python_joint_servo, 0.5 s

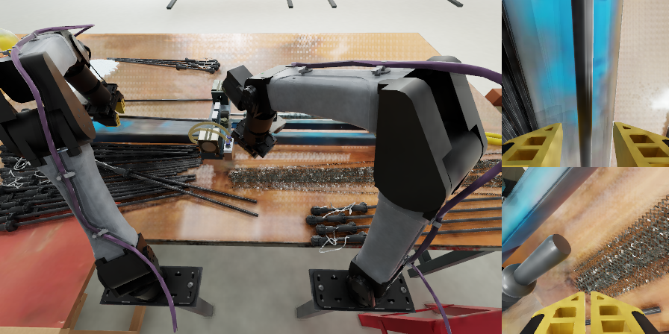R joints 40 104 81 -51 4 78, 316 15 101, 26 13 -96, -59 -76 -26, 0. L joints 26 125 115 -66 5 -63, 439 427 112, 26 2 -97, 97 -3 25, 36. Camera -82 1 551, 60 2 -80, 2 -100 -1
right.servo_j([0.690, 1.818, 1.416, -0.886, 0.068, 1.355])
right.gripper.move(0.000)
left.servo_j([0.457, 2.187, 2.008, -1.152, 0.093, -1.102])
left.gripper.move(0.036)

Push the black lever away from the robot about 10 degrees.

right.servo_j([0.621, 1.925, 1.520, -0.872, 0.084, 1.289])
